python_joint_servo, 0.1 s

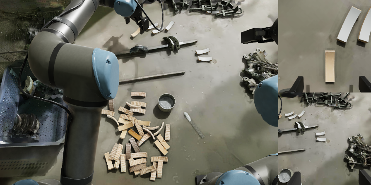R joints -73 -54 -111 -79 82 14, 372 -370 421, 48 -1 -88, 1 -100 2, 88. L joints -105 -141 -57 -73 91 28, 738 -32 49, 0 0 -100, -69 -72 1, 87. Camera -17 -29 950, 42 -1 -91, -4 -100 -1
right.servo_j([-1.269, -0.940, -1.944, -1.373, 1.437, 0.250])
right.gripper.move(0.088)
left.servo_j([-1.836, -2.468, -0.987, -1.276, 1.593, 0.491])
left.gripper.move(0.087)

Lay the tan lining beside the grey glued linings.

left.servo_j([-1.824, -2.372, -0.970, -1.390, 1.593, 0.503])
left.gripper.move(0.088)
